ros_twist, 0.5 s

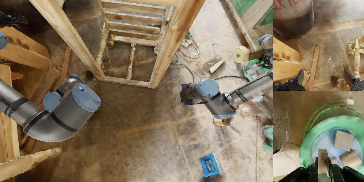R 214 -1103 74, 0 0 -100, -99 -16 0, 22. L 378 522 605, 48 -1 -88, 0 -100 2, 88. Camera -151 -25 1229, 20 -1 -98, -10 -100 -1

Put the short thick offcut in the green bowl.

right_twist: {linear: {x: 0.000, y: -0.001, z: -0.027}, angular: {x: 0.00, y: 0.00, z: 0.00}}
right_gripper: {position: 0.036}
left_twist: {linear: {x: 0.000, y: 0.000, z: 0.000}, angular: {x: 0.00, y: 0.00, z: 0.00}}
left_gripper: {position: 0.088}
